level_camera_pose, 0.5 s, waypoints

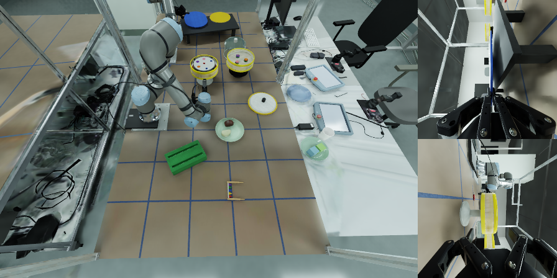R -38 866 956, -2 0 100, 0 -100 0, 88. L -225 862 1992, 90 0 -44, 0 100 0, 6. Camera 998, -1 87 49, 100 1 0
R490716489498500600500400500088 L444716748590500456500600500006

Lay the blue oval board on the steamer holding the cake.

R490716489499500600500400500088 L447705739589500455500600500000
